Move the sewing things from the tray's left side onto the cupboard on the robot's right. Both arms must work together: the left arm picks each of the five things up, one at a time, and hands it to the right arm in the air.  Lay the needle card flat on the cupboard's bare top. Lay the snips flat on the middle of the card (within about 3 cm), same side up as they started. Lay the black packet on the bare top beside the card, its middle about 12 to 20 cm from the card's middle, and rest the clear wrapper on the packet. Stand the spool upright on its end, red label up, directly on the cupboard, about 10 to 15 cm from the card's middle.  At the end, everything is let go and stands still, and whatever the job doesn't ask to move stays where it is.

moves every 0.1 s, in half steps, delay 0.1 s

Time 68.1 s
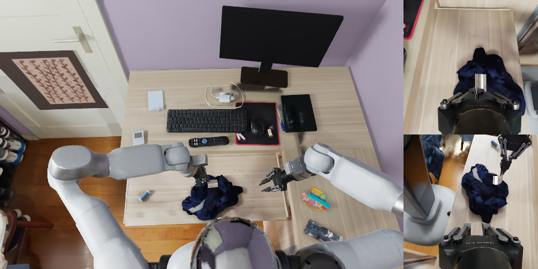C563 R551788333448585491474495596023e645686282 L507804345541591504511500401004e400691317

R452498545500482492500 L541492492504474493500
R448496544500482492500 L541492490504474493500
R452496541502484492500e445474586 L539492492502474492500e516500512
R460496536501486494500 L537492491502478492500e523486517
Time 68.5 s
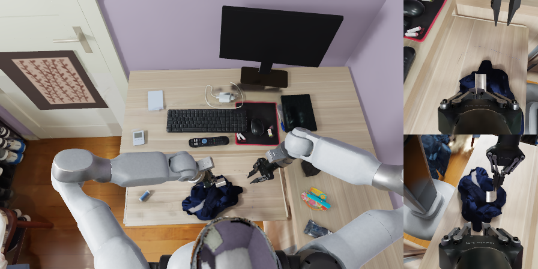C563 R541788340453587485463497593023e637683298 L514803345544589514528501404004e400695317

R471498531501488494500 L523494497503486497500
R476502526501490494500 L520496494503488497500
R478504518501492496500 L521496496501486496500e521488515
R483506515501494496500 L522496492501488496500e528476520
